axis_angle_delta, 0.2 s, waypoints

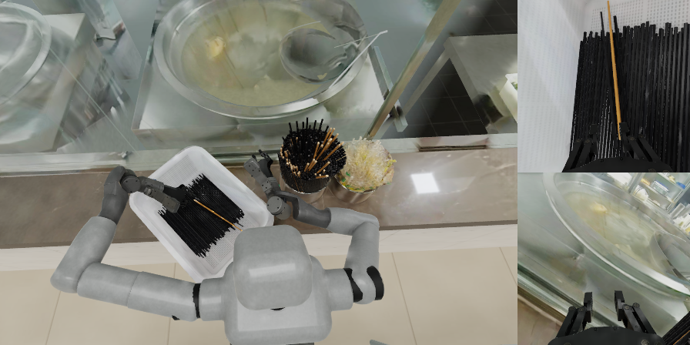R 505 3 215, 96 21 -20, 28 -82 49, 28. L 384 287 112, -4 -65 -75, -70 56 -44, 27. Camera -27 30 1112, 45 -2 -89, -9 -100 -2

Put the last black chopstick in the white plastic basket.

right position: 0.0 0.0 0.0; rotation: -0.45 -0.70 0.56 0.1
left position: 2.7 -1.0 5.4; rotation: -0.62 -0.77 0.16 9.8; gripper: 2.8
